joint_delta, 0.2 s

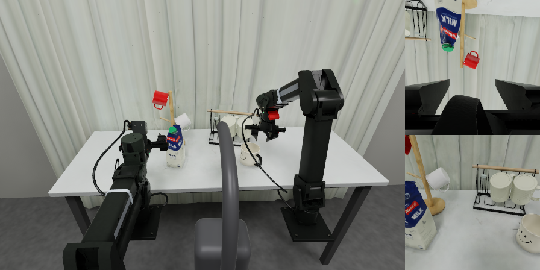R joints 9 102 68 -37 5 17, 389 -210 149, 34 -3 -94, 13 99 2, 42. L joints 1 2 0 -1 -1 -1, 245 269 252, 100 3 -7, -4 100 -5, 84. Camera -452 60 684, 85 0 -52, 1 -100 0

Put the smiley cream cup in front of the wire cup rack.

R496555555450493509499
